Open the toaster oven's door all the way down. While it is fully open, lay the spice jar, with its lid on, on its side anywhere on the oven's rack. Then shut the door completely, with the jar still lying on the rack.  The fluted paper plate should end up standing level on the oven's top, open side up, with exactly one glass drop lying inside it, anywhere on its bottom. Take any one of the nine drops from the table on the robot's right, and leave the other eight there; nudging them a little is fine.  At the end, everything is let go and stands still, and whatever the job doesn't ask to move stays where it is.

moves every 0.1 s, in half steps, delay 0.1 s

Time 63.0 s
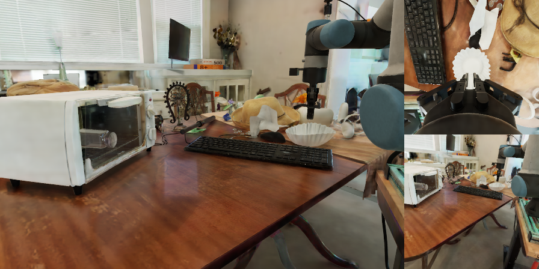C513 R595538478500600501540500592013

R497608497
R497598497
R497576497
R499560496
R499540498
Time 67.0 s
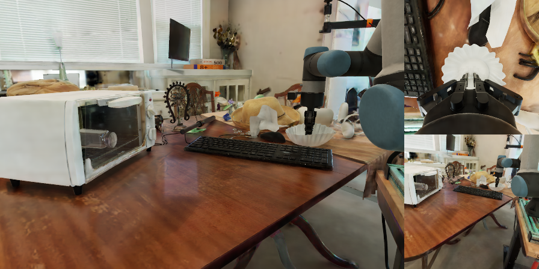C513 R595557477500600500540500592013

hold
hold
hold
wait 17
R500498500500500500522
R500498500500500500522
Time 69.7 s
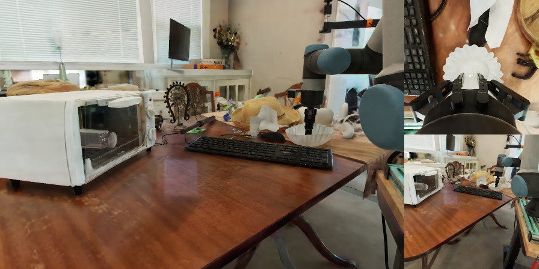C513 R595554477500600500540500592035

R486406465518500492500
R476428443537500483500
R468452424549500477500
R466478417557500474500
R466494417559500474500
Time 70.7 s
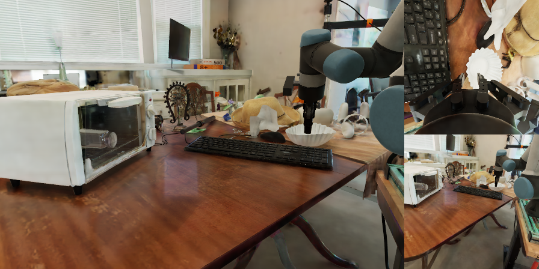C513 R588545464516592536537460584035

R508558510
R506540506
R506526504
R504516501
R504510499
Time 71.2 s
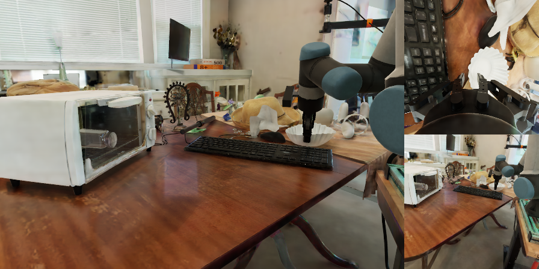C513 R589552465516591539536458583035

R503508497
R503506497
R503504497
R501504497
hold
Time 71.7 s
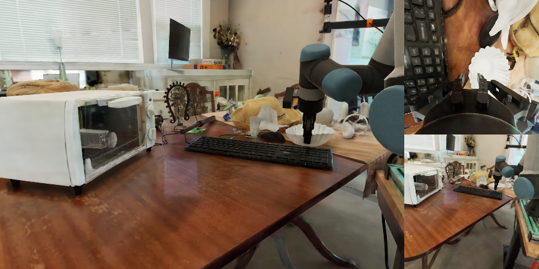C513 R589553465516591539536458583035

hold
hold
hold
hold
R500498500500500500465
R500498500500500500465
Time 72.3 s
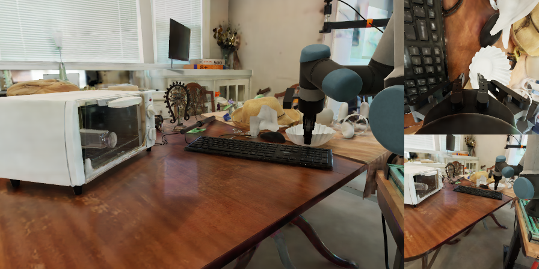C513 R589554465516591538536458583035

R500498500500500500465
hold
R500496500502500499477
R500496500502500499492
R500486500
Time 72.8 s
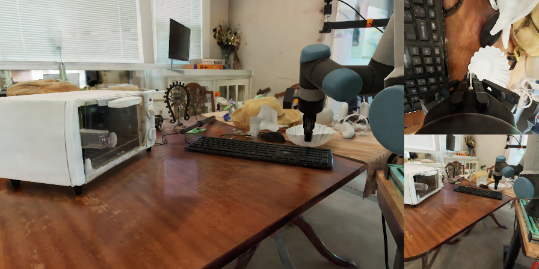C513 R589554465516591538536458583004

R500476500
R498444501
R498416501
R493388498
R489368498
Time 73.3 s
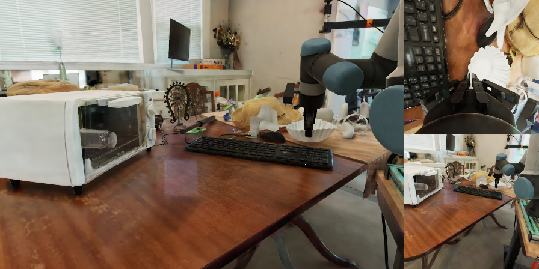C513 R589548465516591539536458583004

R484372497
R482380496
R484406495
R486430496
R491454497
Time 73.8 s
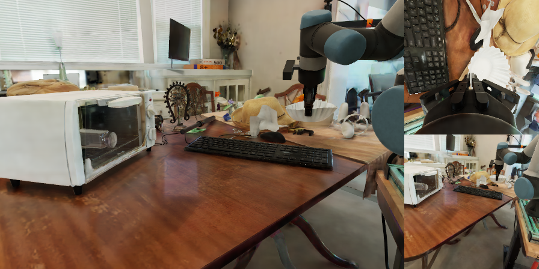C513 R587531465517591539536458583004

R493472498
R496486499
R498492501
R498496501
hold
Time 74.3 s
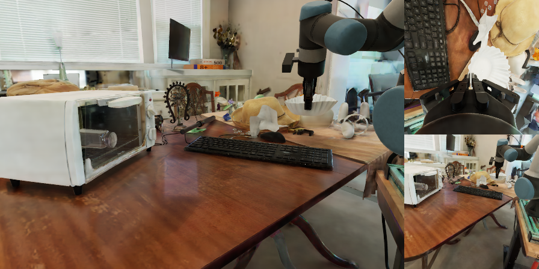C513 R587526464517591539536458583004

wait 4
R496492499
R489482498
R467456490
R446434484
R406414473500490500496
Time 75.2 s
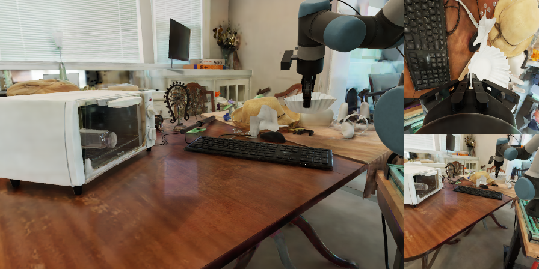C513 R585524464517591539536458583004

R371402463500480500496
R336408452500468500496
R313418445500460500496
R296428440500456500496
R289436436500452500496
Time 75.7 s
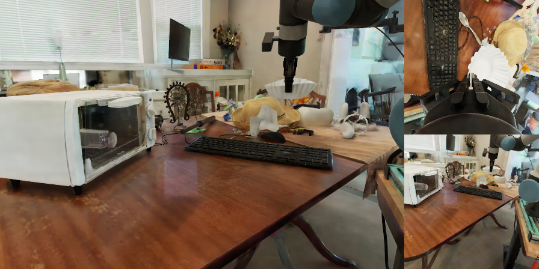C513 R565511459512591541527458587004

R283442434500452500496
R281444433499450498496
R279446433497450499496
R279448433497450499496
R277450434497450499496
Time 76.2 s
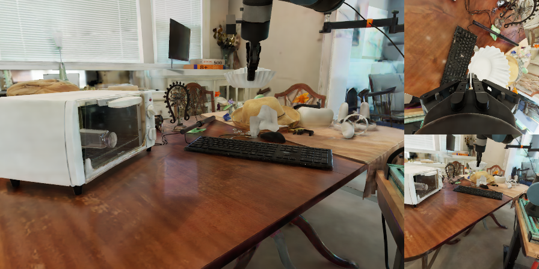C513 R533501449502591542504458590004

R277452434500448500496
R276458432500448500496
R275464433500448500496
R274472431500448500496
R272478431499448498496
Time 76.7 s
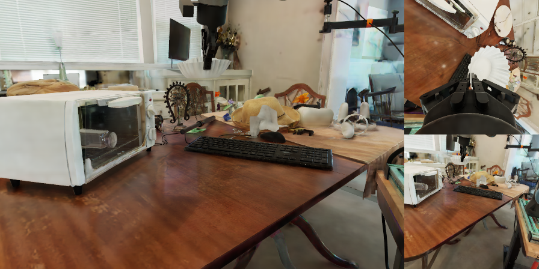C513 R499494440490591541480457588004

R271488429499448498496
R271496429497448499496
R274504431497448499496
R274512431498448501496
R288518434500452500496
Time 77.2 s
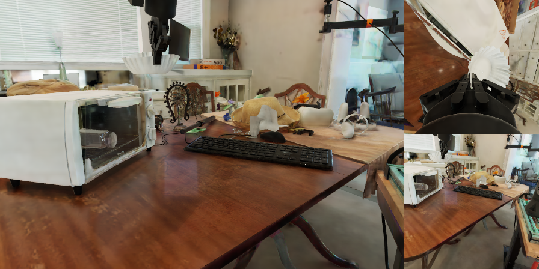C513 R465491430480591537457458580004

R300524439500454500496
R332536447500462500496
R359548457499468498496
R401556468499476498496
R436560479499484498496
